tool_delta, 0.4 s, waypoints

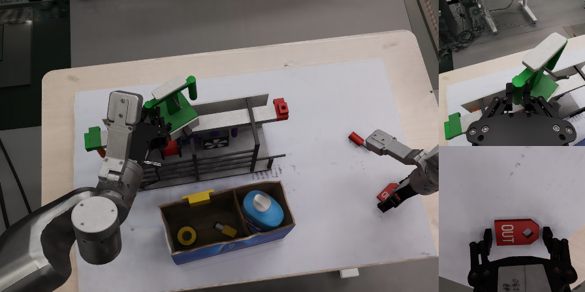R 394 1017 270, -6 100 6, 74 0 68, 69. L -120 733 338, 17 43 89, 98 0 -18, 14. Camera 1030, 0 93 36, 100 0 0

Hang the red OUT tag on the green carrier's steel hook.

R501500500500500500446 L500500500500500500486
